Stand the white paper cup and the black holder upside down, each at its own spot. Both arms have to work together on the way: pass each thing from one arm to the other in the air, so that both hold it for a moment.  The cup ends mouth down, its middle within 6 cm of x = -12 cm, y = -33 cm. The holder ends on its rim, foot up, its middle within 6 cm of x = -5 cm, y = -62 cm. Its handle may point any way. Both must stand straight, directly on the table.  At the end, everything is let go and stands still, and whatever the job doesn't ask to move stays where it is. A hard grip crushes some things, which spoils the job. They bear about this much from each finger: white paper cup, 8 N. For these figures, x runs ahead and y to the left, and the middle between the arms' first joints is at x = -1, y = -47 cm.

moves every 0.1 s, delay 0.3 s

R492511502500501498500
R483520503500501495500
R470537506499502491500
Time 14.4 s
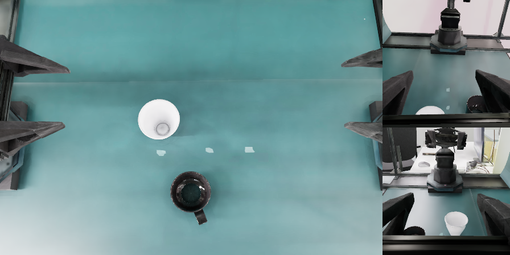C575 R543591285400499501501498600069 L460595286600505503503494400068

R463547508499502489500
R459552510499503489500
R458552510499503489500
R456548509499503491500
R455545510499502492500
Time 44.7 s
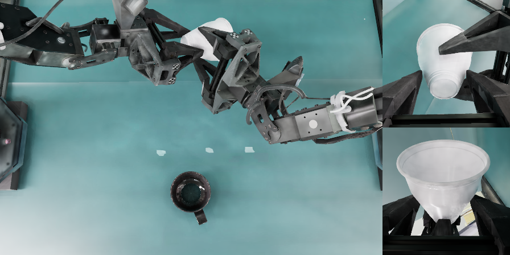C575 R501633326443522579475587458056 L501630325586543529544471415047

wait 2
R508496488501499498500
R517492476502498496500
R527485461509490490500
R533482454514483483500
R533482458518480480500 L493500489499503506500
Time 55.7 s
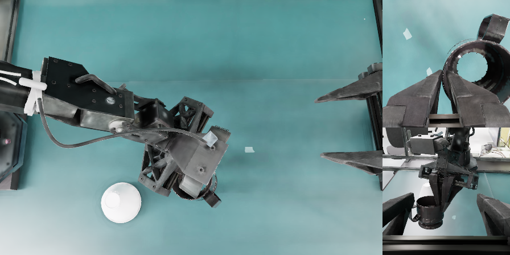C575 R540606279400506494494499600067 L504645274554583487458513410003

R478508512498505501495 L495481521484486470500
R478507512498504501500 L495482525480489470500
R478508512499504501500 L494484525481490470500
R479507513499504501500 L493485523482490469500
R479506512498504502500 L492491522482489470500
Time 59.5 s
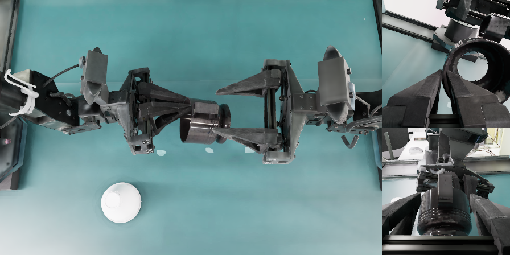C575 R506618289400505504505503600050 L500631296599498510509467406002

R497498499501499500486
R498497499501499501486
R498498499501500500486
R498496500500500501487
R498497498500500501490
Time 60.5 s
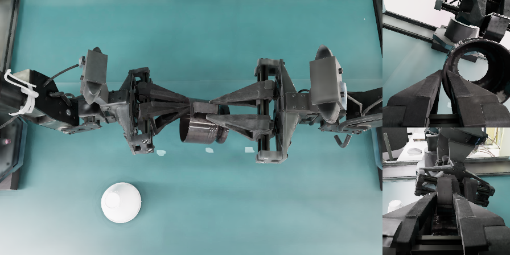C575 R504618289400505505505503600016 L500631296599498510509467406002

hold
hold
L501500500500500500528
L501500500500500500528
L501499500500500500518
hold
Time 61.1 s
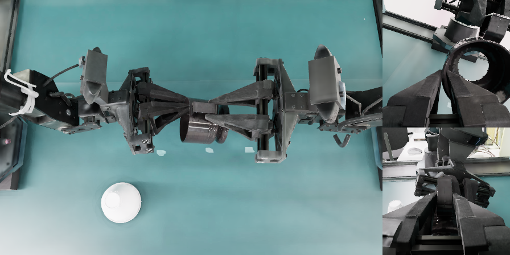C575 R504618289400505504504502600016 L500631296599498510509467406011

R502501501
R502501501
R502502501
R502502500 L486494500
R501502501 L473489501
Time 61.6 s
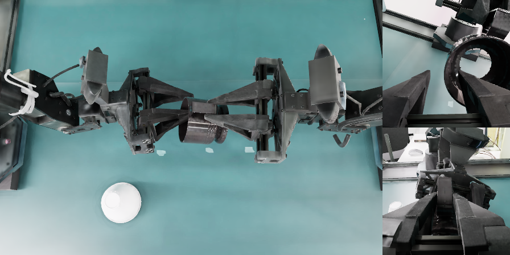C575 R504617289400504504504502600016 L500632296599499510509467406029

R501502500 L451480501500499499500
R501503501 L437474502500498499500
R503506498499500493490 L431467501
R505509496499500487490 L432465499500498501500
R509513492500499477490 L444471498
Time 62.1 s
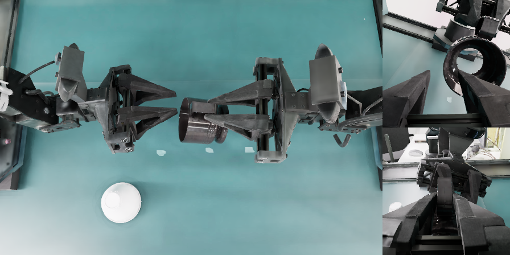C575 R504617289400504504504502600016 L489627296599498511509467406029

R510516489500498471490 L456478497
R510516488500497468490 L475492499
R510516487500497467490 L489502500
R510516487500497467490 L498507501
R510516486500496467490 L500507501
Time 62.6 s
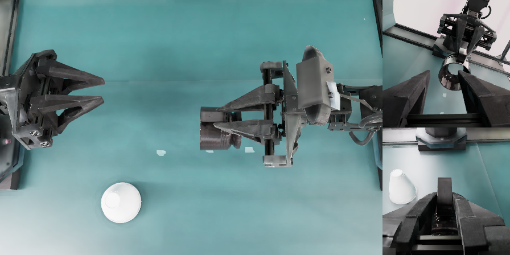C575 R508624287406534503504501600016 L465610295599495512510467406029

R510516486501496467490 L500506501
R510518487501496467490 L500507501
R509519487501496467490 L500506501
R510520487502496467490 L500504501
R510522487502496466490
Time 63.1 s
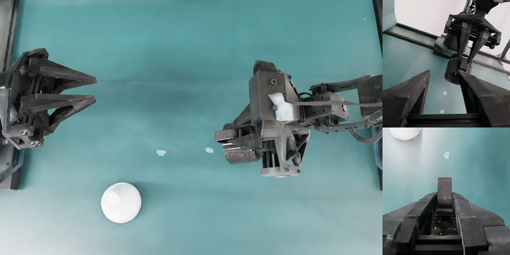C575 R515634282440580500499499600016 L463611295599497513511467406029

R510523487502496467490
R511525487502496467490
R511527488503496467490
R511534487503496467490
R511540487503495466490
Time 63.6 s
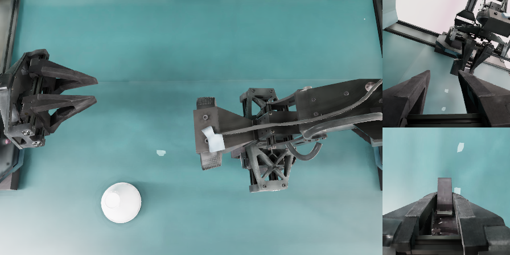C575 R521644278483598501493498600016 L464612295599498513511467406029

R508540490502496475490
R505538493502497484490
R500526496501499493490
R497516497
R496505497
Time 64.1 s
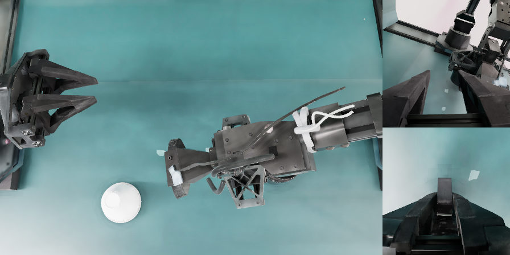C575 R526661274529596506487497599016 L463612295599498513511467406029

R496502498
R497502498
R497502497
R497502497
R497502498
R497502498
R497502498
R497502498
R497502497
R497502498499500501525
R496502498499499501525
R498501498500500500518
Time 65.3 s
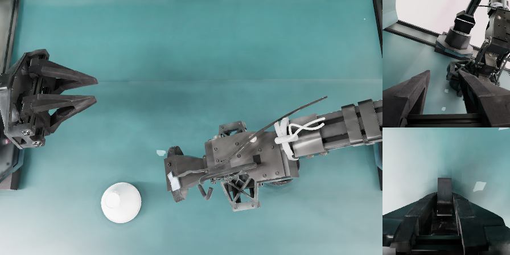C575 R527666274533594507486498599016 L463612295599498513511467406029

R498498498
R498498499
R499499499
hold
R497488499
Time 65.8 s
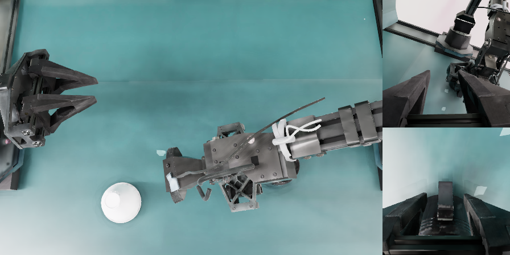C575 R526667273532594507486498599039 L463612295599498513511467406029

R494478498
R491460498500500502500
R490446498499500505500
R496438500499500509500
R504437501499500511500
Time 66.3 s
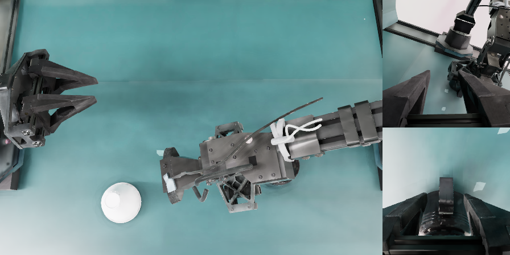C575 R525663273534594507486498599039 L463612295599498513511467406029

R519444503498500516500
R533452506498500519500
R545467508498501521500
R552479509498501522500
R546491508498500518500
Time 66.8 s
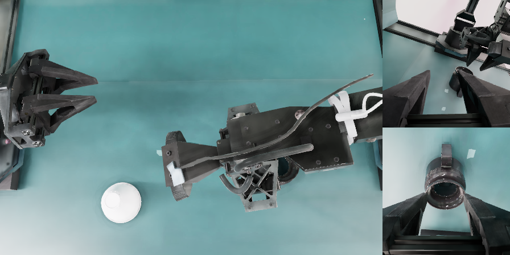C575 R528637273516599505486498599039 L463612295599498513511467406029

R539498507499501514500
R523503505500501507500
R511505503
R504506502
R502505501
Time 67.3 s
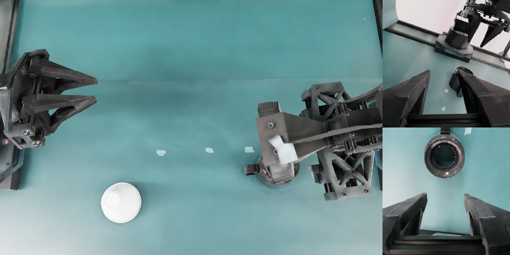C575 R545630276491600502487497599039 L463612295599498513511467406029

R502505501
R502504501
R501504501
R500502501
hold
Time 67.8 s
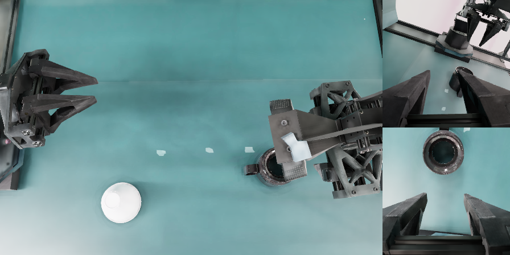C575 R547631276489599502487497599039 L463612295599498513511467406029

hold
hold
hold
hold
hold
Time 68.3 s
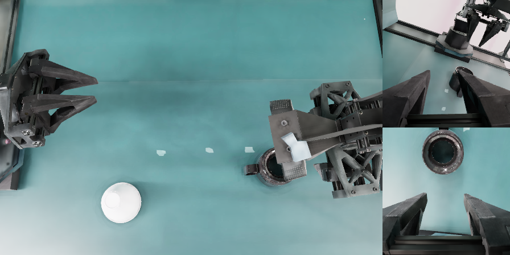C575 R547631276489599502487497599039 L463612295599498513511467406029

hold
hold
hold
hold
hold
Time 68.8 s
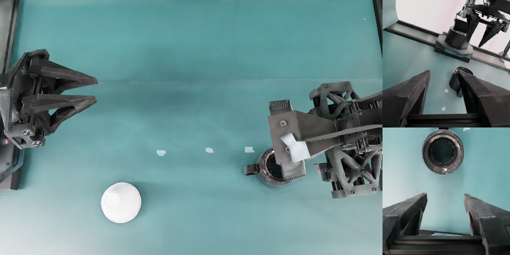C575 R547631276490599502487497599039 L463612295599498513511467406029

hold
hold
hold
hold
hold
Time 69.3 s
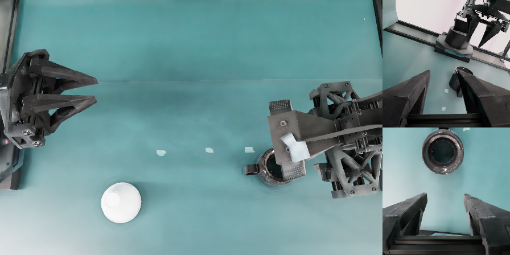C575 R547631276490599502487497599039 L463612295599498513511467406029

done
